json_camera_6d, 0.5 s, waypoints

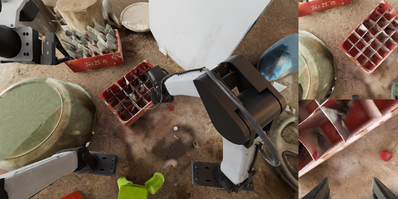R 55 -3 679, -7 19 98, 99 -11 9, 48. L -269 -115 337, 7 -7 99, 100 5 -7, 98. Camera 789, -4 -39 -92
{"right": {"position": [0.055, -0.003, 0.679], "rotation": [-0.120, -0.975, 0.186, 0.990, -0.105, 0.089], "gripper": 0.048}, "left": {"position": [-0.269, -0.115, 0.337], "rotation": [0.050, -0.996, -0.075, 0.996, 0.055, -0.068], "gripper": 0.098}}

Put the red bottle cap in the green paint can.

{"right": {"position": [0.109, 0.010, 0.702], "rotation": [0.518, -0.815, 0.258, 0.854, 0.480, -0.198], "gripper": 0.056}, "left": {"position": [-0.269, -0.115, 0.337], "rotation": [0.050, -0.996, -0.076, 0.996, 0.055, -0.068], "gripper": 0.098}}
